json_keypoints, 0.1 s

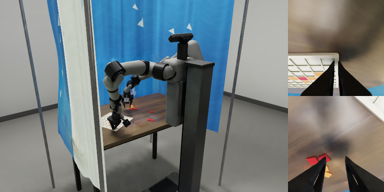R 482 53 39, 5 -4 -100, 62 79 0, 40. L 276 313 17, 24 9 -97, -35 94 0, 7. Camera -852 983 719, 72 -60 -34, -64 -77 0
{"right": {"points": [475.9, 57.2, 158.7, 463.2, 29.2, 38.9, 500.0, 76.2, 38.9]}, "left": {"points": [247.0, 302.8, 133.1, 271.0, 326.0, 17.1, 280.6, 300.6, 17.2]}}

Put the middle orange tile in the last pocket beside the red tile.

{"right": {"points": [483.9, 30.7, 155.0, 479.1, -2.2, 35.9, 512.6, 47.6, 35.9]}, "left": {"points": [247.0, 302.8, 133.2, 271.9, 323.7, 17.1, 279.7, 302.9, 17.2]}}
